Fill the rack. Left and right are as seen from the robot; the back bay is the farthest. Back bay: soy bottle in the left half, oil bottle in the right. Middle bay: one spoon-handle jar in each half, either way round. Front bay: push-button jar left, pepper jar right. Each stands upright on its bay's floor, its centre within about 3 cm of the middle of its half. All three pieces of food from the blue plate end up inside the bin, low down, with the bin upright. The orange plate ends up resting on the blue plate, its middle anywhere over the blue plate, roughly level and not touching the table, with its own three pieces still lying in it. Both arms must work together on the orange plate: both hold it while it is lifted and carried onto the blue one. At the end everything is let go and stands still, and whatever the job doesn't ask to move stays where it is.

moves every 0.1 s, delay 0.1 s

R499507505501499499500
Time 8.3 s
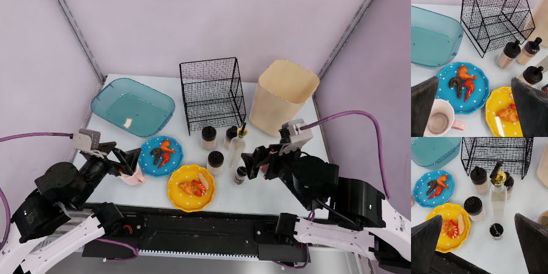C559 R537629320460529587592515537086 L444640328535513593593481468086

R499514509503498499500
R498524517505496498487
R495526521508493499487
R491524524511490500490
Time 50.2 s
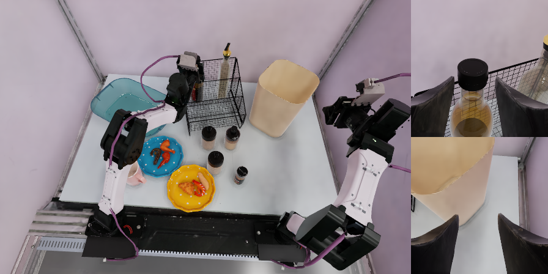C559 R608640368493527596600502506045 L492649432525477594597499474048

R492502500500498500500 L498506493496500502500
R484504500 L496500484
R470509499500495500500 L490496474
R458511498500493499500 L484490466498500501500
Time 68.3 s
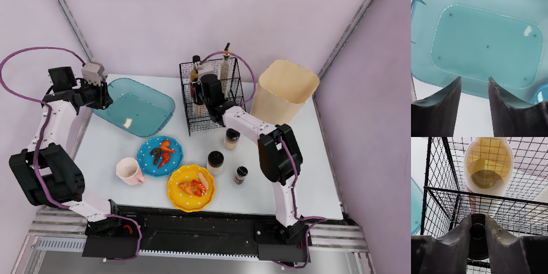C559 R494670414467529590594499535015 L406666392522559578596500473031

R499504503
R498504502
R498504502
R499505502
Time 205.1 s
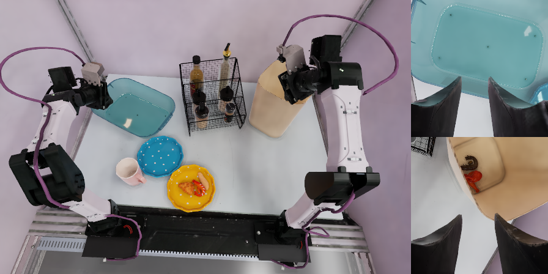C559 R573638377487575565583473548037 L406666392522559578596500473030

R480513466498486487500
R477514466499486488500 L504502497499502499500
R477514467500486489500 L509504494498504499500
R476517467500486489500 L513506491498505499500
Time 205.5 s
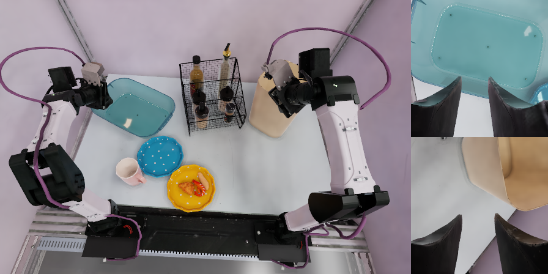C559 R566640365486578561572465560037 L406666392522559578596500473030

R482513480501490492500 L513506491498505499500
R482513482502491492494 L521511483495508498500
R480516482503491492494 L530512476494511498500
R475522475502489490500 L539515470493514497500
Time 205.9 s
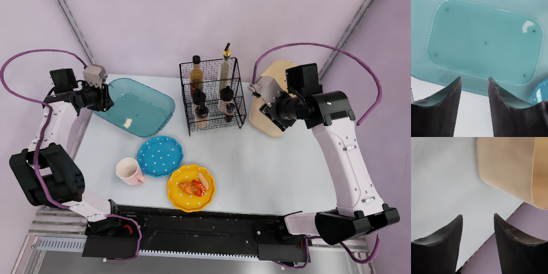C559 R559642356485579560560460569034 L407668390524561576596498471030

R479517481502491493500 L534512473494513497500
R482515483503492493500 L534512472493513498500
R482518484504492492500 L534514472492512498500
R476524478503490490500 L540519467491514498500
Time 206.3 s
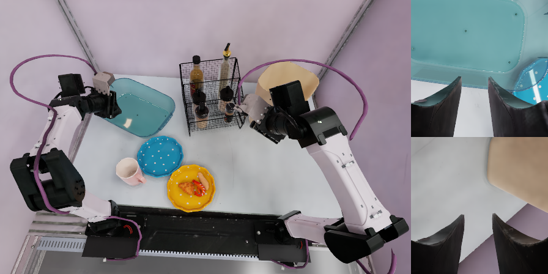C559 R552646347483579559548455575032 L415672384532565569592495462030

R479520482502491492500 L535516470492512498500
R482519484503493493500 L534516469492511498500
R483521484503494493500 L534516469492511499500
R478526478502492492500 L538519465491512499500
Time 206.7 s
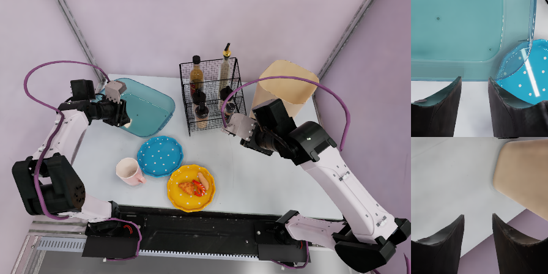C559 R545651339481580557533450580032 L425677377538570560588491454030

R481522482501494494500 L532516470492510499500
R483522484502495494500 L529517470491509499500
R483524483502495493500 L529518470491509500500
R479528477502492492500 L533521465489510500500
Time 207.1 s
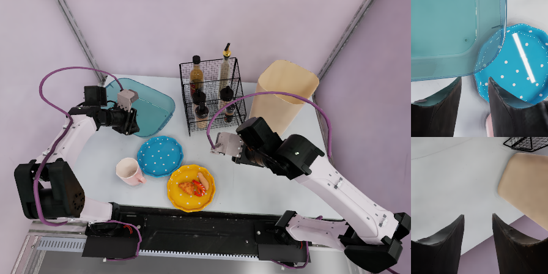C559 R539656332480581555518448583032 L434682369544574551583487446030

R483523482502495493500 L528517469490508501500
R485524483503496493500 L526516469490507501500
R484525483503496493500 L525517468490506501500
R481530478503493491500 L529520463489507501500
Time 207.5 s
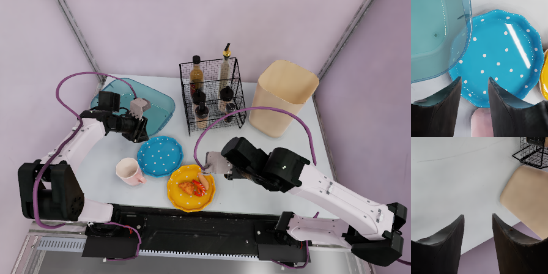C559 R533662325479582553504446584032 L443687362549577541577483439030

R484526483502495492500 L524517467490506501500
R484528484502495492500 L523514467490506500500
R484529483502495492500 L524513466489506500500
R481533478502493490500 L528515461488507500500
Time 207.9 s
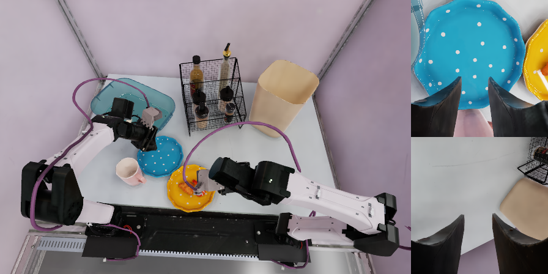C559 R527667318479583551491446584032 L452691354552580530571479433030

R485529482502494491500 L524513465489506500500
R484531482503494491500 L523513466490506500500
R484532481503493491500 L524513467490506499500
R481535477503491490500 L528515464489508498500
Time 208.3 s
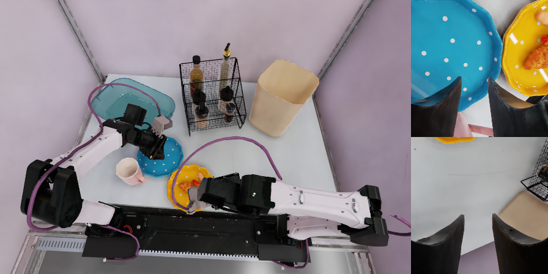C559 R521674311479585549477447582032 L460695345554582519566473429030

R480539474503490489500 L526516472491506498500
R481539475503490489500 L520516483494503498500
R481538475504490489500 L516517491495501498500
R483537479504491490500 L511515494496500498500
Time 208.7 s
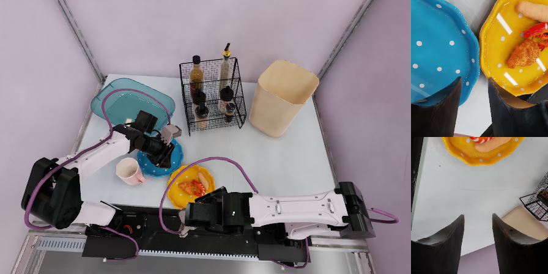C559 R513683302481587546460450577032 L467698339556582512561470427030

R487535484504493491500 L507511494496500499500
R490531489503494493500 L504507494497500499500
R493527493503495494500 L503505494497500499500
R496525494503495494500 L502505493496500499500
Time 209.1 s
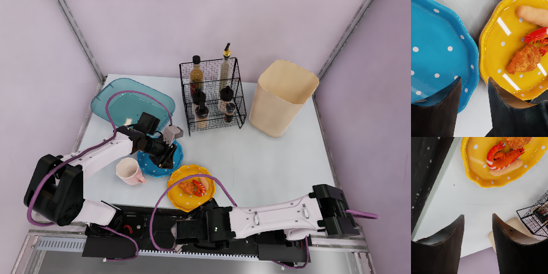C559 R507690296482588545450453573032 L469700339556582512561469427030

R499522496503496494500 L502505492496500499500
R502521499503497494500 L502505492496500500500
R504521502503498494500 L502504494497501500500
R505521503503499494500 L502502497
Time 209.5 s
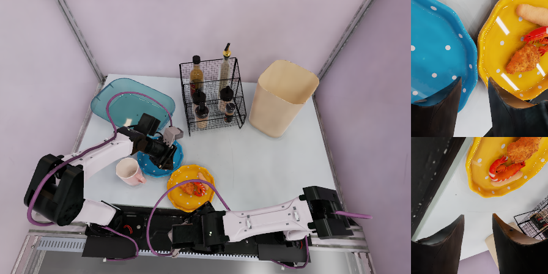C559 R504693295482588544447453571032 L469701338556582511561468428030

R505522504503499494500
R505522505503499495500
R506520505503500495500
R507517505503500495500
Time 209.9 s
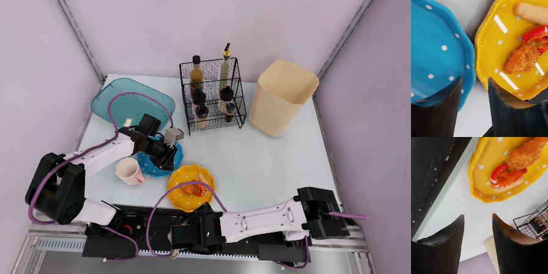C559 R504696295482588544445453570032 L469702337556582509561466428030

R507514504502500495500
R508513504502500495500
R509513504502500495500
R510513504502501495500
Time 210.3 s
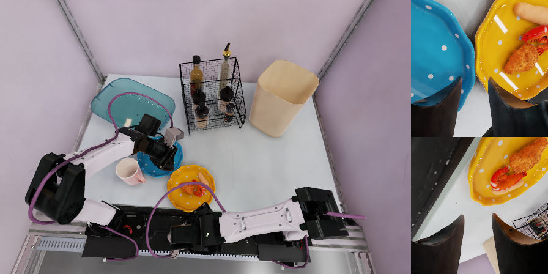C559 R503697295481588544445453569032 L469702337556582509561466428030

R509511504502501495500
R506506503502501497500
R502501503
R501499502
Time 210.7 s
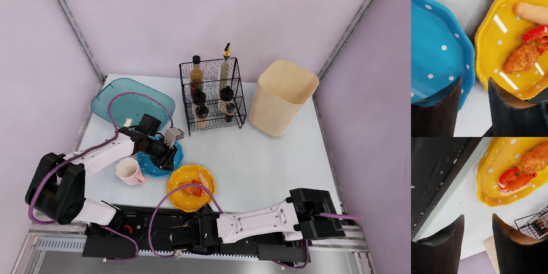C559 R505700295485588545443455569032 L469702337556582509561466428030

R500499502
hold
hold
hold
